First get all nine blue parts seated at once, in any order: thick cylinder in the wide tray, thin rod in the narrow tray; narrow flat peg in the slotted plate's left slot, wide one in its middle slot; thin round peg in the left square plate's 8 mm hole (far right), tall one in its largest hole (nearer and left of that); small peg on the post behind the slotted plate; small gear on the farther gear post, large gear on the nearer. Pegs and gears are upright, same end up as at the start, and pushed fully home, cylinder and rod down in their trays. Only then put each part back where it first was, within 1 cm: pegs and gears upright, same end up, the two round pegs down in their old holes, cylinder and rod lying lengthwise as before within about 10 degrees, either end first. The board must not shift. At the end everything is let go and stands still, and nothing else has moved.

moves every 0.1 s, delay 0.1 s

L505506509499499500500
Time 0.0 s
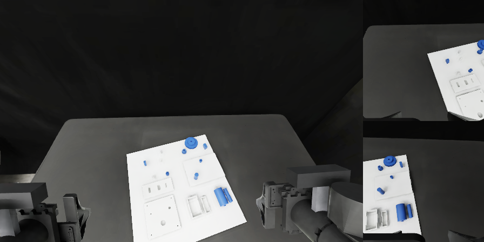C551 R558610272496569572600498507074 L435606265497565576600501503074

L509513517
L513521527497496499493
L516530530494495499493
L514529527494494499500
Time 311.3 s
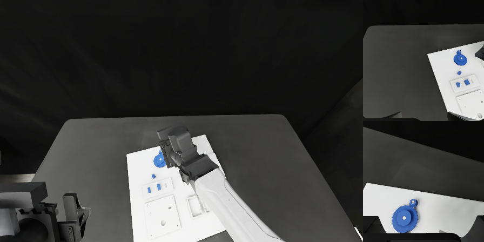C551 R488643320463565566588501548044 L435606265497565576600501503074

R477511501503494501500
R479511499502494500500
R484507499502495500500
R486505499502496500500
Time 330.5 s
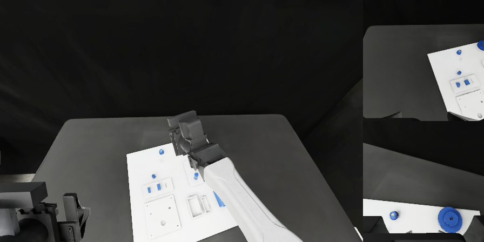C551 R497637327469565569591499541039 L435606265497565576600501503074

R466488467496487498500
R466489468496487498495
R465487469497487499500
R464483470498487500500
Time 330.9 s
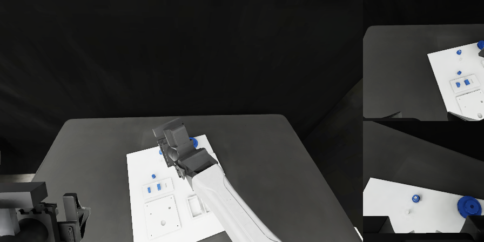C551 R489639314467574559586498550028 L435606265497565576600501503074

R462486473499488502500
R463490477499490503500
R468493481500491503500
R476500486499494502500
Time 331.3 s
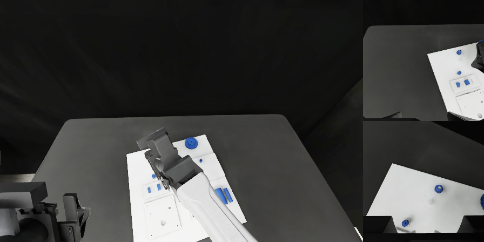C551 R480641305464577552581498558030 L435606265497565576600501503074

R483506491499496502500
R487511493499497502500
R490515494498498501500
R490514494
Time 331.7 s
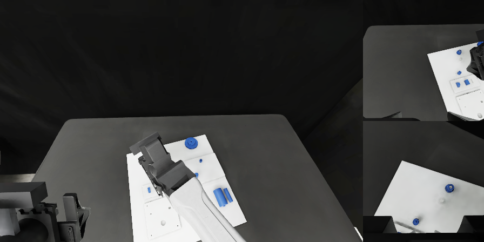C551 R477643302463578551580498560030 L435606265497565576600501503074

R489511496
R490513496
R491513496498499501500
R491512496
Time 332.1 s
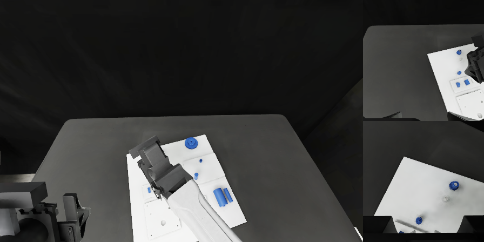C551 R476646301463578550580499561030 L435606265497565576600501503074

R490513497
R491513497
R492511498
R493510499
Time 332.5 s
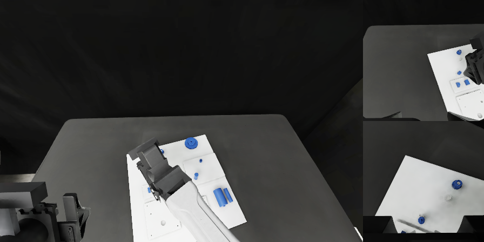C551 R475646300463578550579499561030 L435606265497565576600501503074

R493509500
R494509500
R494509500
R494509499
R496510499
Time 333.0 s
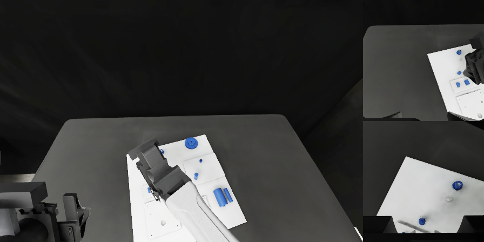C551 R475646300462578550579499561030 L435606265497565576600501503074

R497510499
R499509500
R499506500
R499502500
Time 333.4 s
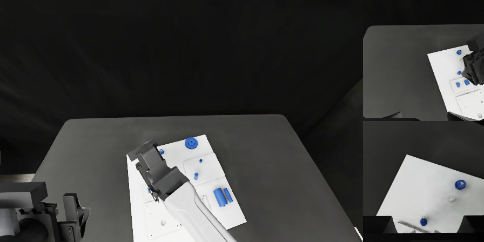C551 R474649300463579549579499561030 L435606265497565576600501503074

hold
R499498501
R499498501
R499498501
R499498501
R499498501
R500498501
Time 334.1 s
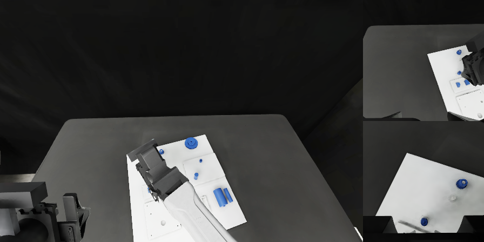C551 R474649300462579549579500561030 L435606265497565576600501503074

R500498501
R500498501
R500498501
R500498501
R500498501
R500498501
R494495511502500501500
R489493519503500503500
R490494518503500502500
R495506508
R499515503
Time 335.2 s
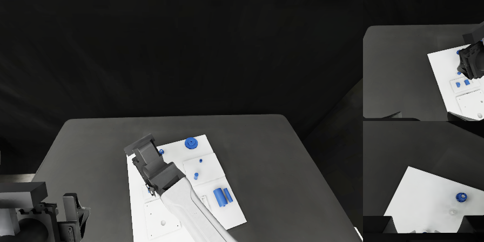C551 R470646305459575552579500561030 L435606265497565576600501503074

R501516501
R503515500
R504513498498500498500
R506515494497500497500
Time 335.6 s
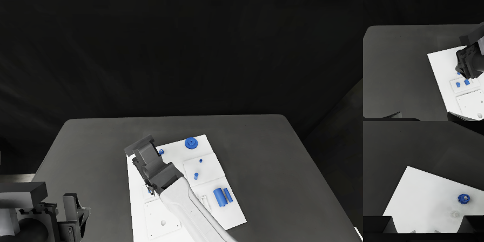C551 R469649306459574553579500561030 L435606265497565576600501503074

R508519491495500496500
R509522490495500496500
R510523490494500496500
R509523490494500496500
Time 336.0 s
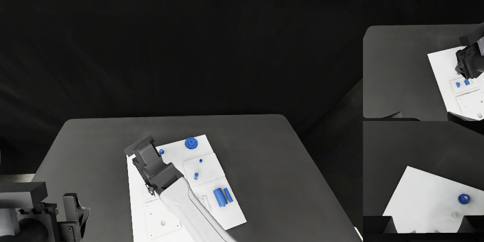C551 R469651305460576551579500561030 L435606265497565576600501503074

R507517492496500497500
R507517492496500496500
R507517492496500496500
R507514494497500497500
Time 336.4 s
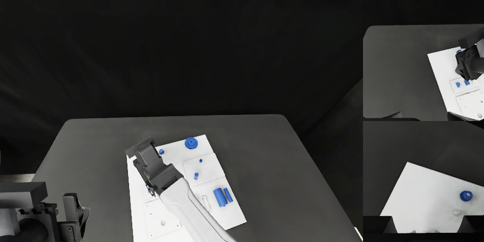C551 R469651305460576551579501561030 L435606265497565576600501503074

R507514494497500497500
R507515494496500497500
R505511495497500497500
R504507497
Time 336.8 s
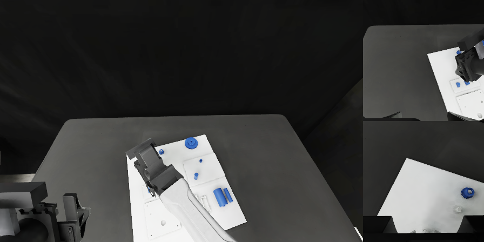C551 R470654304461578550579501561030 L435606265497565576600501503074

R503505497
R502504498
R502503499
R501503500
